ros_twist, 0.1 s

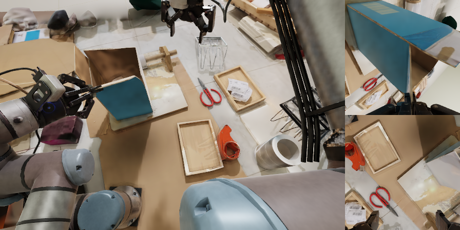R 506 -17 403, -1 0 -100, 32 95 -1, 87. L 335 246 365, 73 -49 -48, 65 28 70, 3. Camera 72 -1 760, 42 4 -91, 4 -100 -3

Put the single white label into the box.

right_twist: {linear: {x: 0.000, y: 0.000, z: 0.000}, angular: {x: 0.00, y: 0.00, z: 0.00}}
right_gripper: {position: 0.088}
left_twist: {linear: {x: 0.033, y: 0.013, z: 0.038}, angular: {x: 0.02, y: 0.24, z: 0.07}}
left_gripper: {position: 0.034}
